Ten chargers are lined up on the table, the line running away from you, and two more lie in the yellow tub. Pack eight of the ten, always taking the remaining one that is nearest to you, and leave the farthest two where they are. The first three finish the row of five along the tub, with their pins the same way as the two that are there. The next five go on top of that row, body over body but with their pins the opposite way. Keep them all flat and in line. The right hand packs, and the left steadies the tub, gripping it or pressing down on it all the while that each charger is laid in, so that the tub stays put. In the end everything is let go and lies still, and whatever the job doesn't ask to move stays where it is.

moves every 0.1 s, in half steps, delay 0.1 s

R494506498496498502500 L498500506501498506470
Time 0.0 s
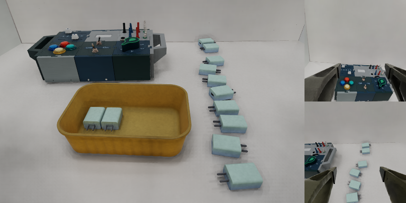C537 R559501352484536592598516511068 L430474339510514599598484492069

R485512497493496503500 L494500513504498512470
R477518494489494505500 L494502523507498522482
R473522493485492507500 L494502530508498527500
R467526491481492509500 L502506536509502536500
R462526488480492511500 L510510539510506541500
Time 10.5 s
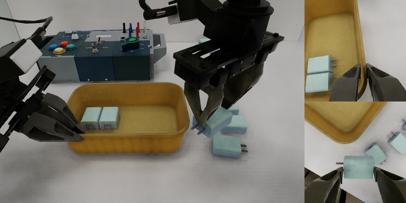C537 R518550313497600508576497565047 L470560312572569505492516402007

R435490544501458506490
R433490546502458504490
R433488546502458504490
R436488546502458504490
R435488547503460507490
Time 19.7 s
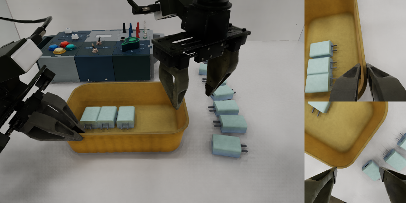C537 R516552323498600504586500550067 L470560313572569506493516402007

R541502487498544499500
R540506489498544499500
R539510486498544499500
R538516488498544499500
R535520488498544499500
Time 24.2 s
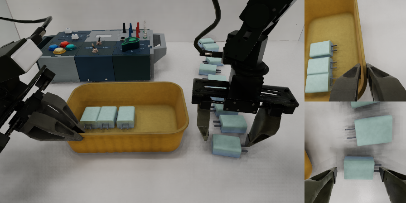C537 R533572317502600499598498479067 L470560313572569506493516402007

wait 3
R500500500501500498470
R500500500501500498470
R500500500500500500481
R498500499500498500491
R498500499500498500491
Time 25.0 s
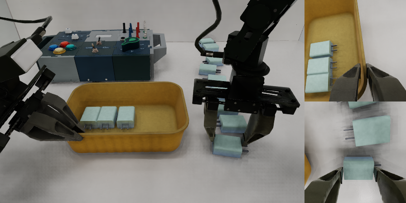C537 R533572317502600500598497478047 L470560313572569506493516402007

R500500500500500500491
R500484500
R498470499
R496442502
R491424506502502501490
R482422512503516502490
R472424519504530505490
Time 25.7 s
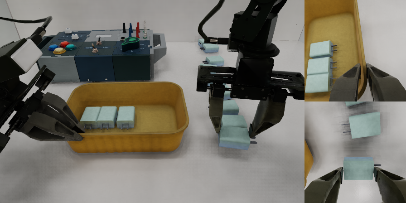C537 R534562316505600498597495475047 L470560313572569506493516402007

R463434525504538505490
R459442527505542503490
R451452532505542503490
R447458534507542505490
R443468536507542505490
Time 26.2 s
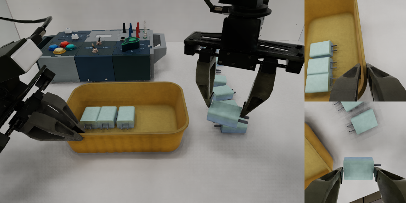C537 R528553319504600498586496448047 L470560313572569506493516402007

R443476536505542503490
R440482536502542504490
R440486536502542504490
R440488536503542502490
R440488536505542503490
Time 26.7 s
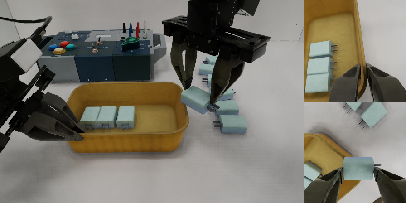C537 R519550324503600498563496422047 L470560313572569506493516402007

R439490535505542503490
R440490536505542503490
R440492536503540502490
R440492536505540503490
R441500535505542503490
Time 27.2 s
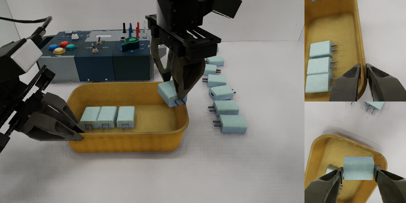C537 R507551330503600498530497405047 L470560313572569506493516402007

R443504533505542503490
R447516531504540505490
R453522528504534505490
R462514522504524505490
R471512516505512503490
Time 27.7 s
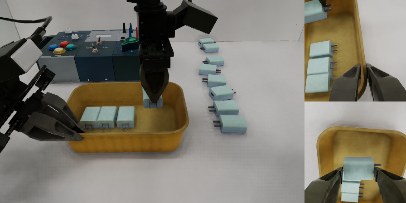C537 R500556333502600498504498400047 L470560313572569506493516402007

R476512513505506503490
R478512514504502505490
R479506512504502505490
R482504515
R482502515504502505490
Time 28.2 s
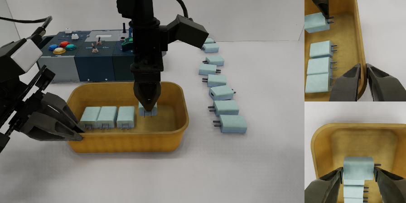C537 R498562334502600498500498400047 L470560313572569506493516402007

R484502513
R482502515504502505490
R482498515504502505490
R485492514504504505490
R486486512504504505490
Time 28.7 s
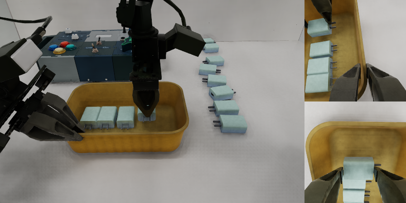C537 R497565334502600498500498400047 L470560313572569506493516402007

R486486512
R486486512
R486486512
R490488510
R495490507
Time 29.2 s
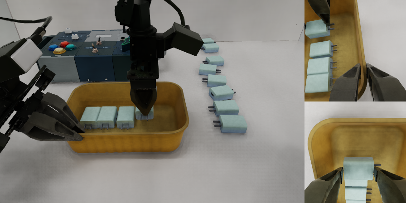C537 R496564335501600499499499400047 L470560313572569506493517402007

R495492504
R496494502
R498494503
R500496503
R499496502
R499496502
R499496502
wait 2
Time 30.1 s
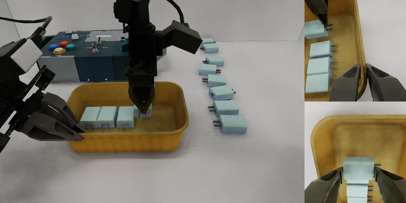C537 R495563336500600500498500400047 L470560313572569506493517402007

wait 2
R502508501
R503516502
R504526501
R507532497
R509536494
R512536494495498497490
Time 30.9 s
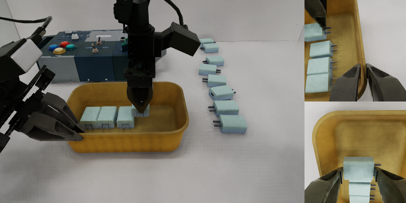C537 R494565337498600501498501400047 L470560313572569506493517402007

R513536492495498497490
R515536493496498495490
R514534490496498495490
R515534489495498494490
R515530489496498495490
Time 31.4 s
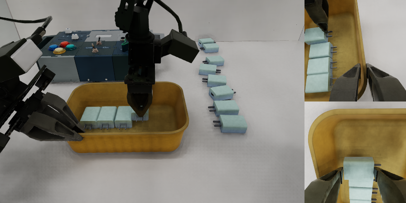C537 R494568337497600501498501400047 L470560313572569506493517402007

R515528489496498495490
R514524490496500495490
R516524487495500494490
R516522487495498494490
R516522487496498492490
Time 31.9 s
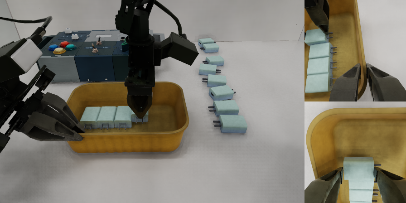C537 R494569338497600501498501400047 L470560313572569506493517402007

R515520489496498495490
R510516490
R502502497
hold
hold
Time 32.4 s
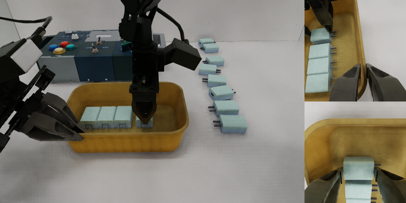C537 R496571336499600499499499400047 L470560313572569506493517402007

hold
R496498499
R494498498
R491498499
R486496500
R486496500
R484498501
R484498501
R484496501
R484498501
R484498501
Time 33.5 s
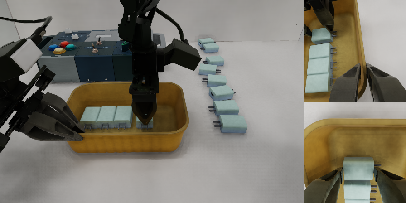C537 R495572336500600499499499400047 L470560313572569506493517402007

R489498502
R494498501
R498498503
R498498503
hold
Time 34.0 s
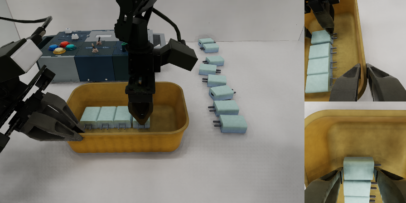C537 R494571336499600499499499400047 L470560313572569506493517402007

hold
hold
hold
R502500501500500500514
R502500501500502500508
hold
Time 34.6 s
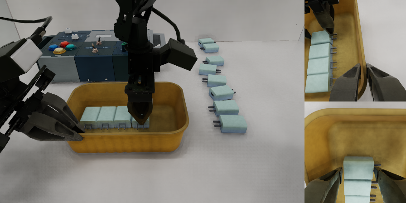C537 R494571336499600499499499400053 L470560313572569506493517402007

hold
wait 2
R500484500
R503470500
R504440501
R509416501
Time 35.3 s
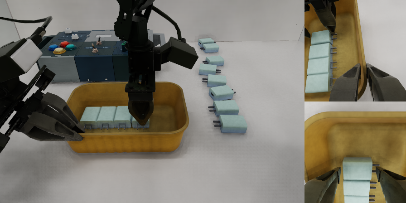C537 R495568336500600498499498400055 L470560313572569506493517402007

R526414498502494501500
R544422497502488501500
R556446493500474500513
R558464494498464499513
R557480491498460499508
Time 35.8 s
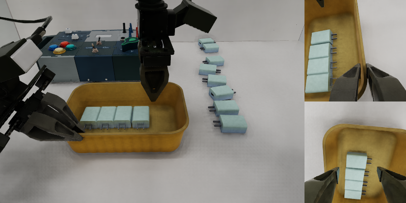C537 R501554336499600499514500401066 L470560313572569506493517402007

R556486490500460497500
R556490490500460497500
R554494489500458500500
R556496490500458500500 L500500500500502500495
R556500490498458499500
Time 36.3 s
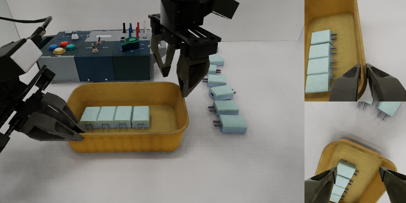C537 R512552335500600499546499411067 L470560313572569506492517402007

R555500492498458499500 L501500498500504500495
R556500490498460499500
R556502490501460498500 L500500503502506501495
R554502489501458498500
R554502489498458499500 L502500504500506500495
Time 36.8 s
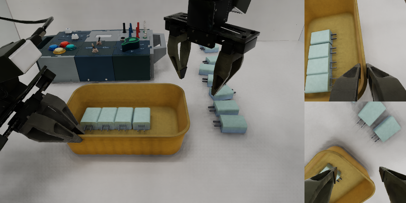C537 R521552334501600499570499429067 L470560312572569504490516402007

R556504490498458499500 L502500504
R556508490498460499500 L501500506502504501495
R554512489500460497500 L501500506
R551518490500460497500 L501500506502504501495
R550524488498458499500 L501500506
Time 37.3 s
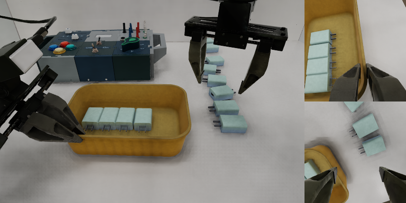C537 R531553333502600500590498456067 L470560312572570502487516402007

R544532489498458499500
R537534489498462499500
R527530490498474499500
R521532488497484498500
R515532489497490498500
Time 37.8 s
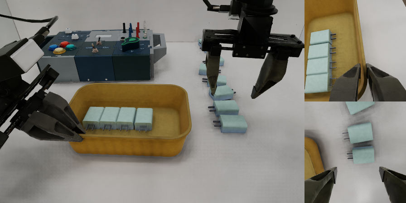C537 R538557333501600501599499484067 L470560312572570501486516402007

R512532489497490498500
R512530489495492497500
R512528489495492497500
R514526488497492498500
R514526488497492498500
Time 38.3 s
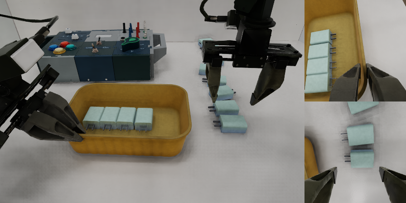C537 R538561333501600501599499490067 L470560312572570501486516402007

R512522489497494498500
R511516491
R511512488
R511510488
R511510488
